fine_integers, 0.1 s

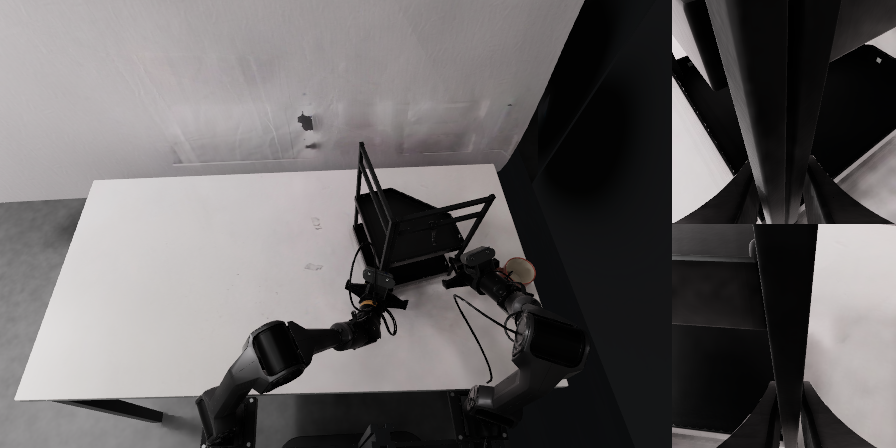R 376 -300 88, 80 32 -51, 36 -93 -2, 11. L 328 -92 84, 80 -32 -51, -39 -92 -1, 23. Camera -97 26 1062, 53 0 -85, -3 -100 -2
37580,-30001,8830,-25284,-4631,-14341,1081,32845,-9202,8430,25300,-5169,14442,2289

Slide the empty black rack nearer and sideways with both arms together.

36145,-26767,8729,-25499,-4430,-14426,648,32036,-5844,8193,25147,-5542,14205,1804
